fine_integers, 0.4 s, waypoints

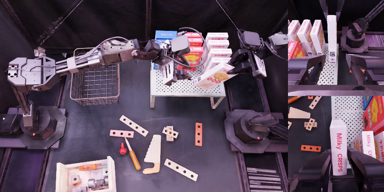R 132 -293 331, 0 65 -76, 100 1 0, 20. L 112 -144 344, 6 -86 -51, -100 -5 -3, 38. Camera -293 8 957, 44 0 -90, 2 -100 1
13191,-29347,33123,-18022,-18247,-6648,1972,11186,-14350,34380,16358,-15737,9580,3844

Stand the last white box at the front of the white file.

13192,-29347,33123,-18017,-18249,-6625,0,11180,-14137,34466,16428,-15770,9522,3966
